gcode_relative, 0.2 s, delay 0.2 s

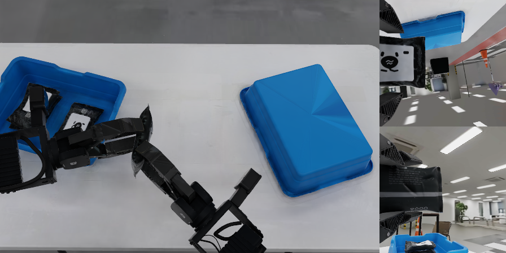R 396 84 225, 64 74 20, 12 16 -98, 71. L 433 79 231, 35 -93 -11, -13 -17 98, 92. Camera 129 -21 845, 46 2 -89, 5 -100 0

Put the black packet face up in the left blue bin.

T1 G91 G1 X0.1 Y-0.1 Z0.5 A0.0 B0.0 C0.0 S30.8
T2 G91 G1 X0.5 Y-0.2 Z-0.3 A0.0 B0.0 C0.0 S92.0
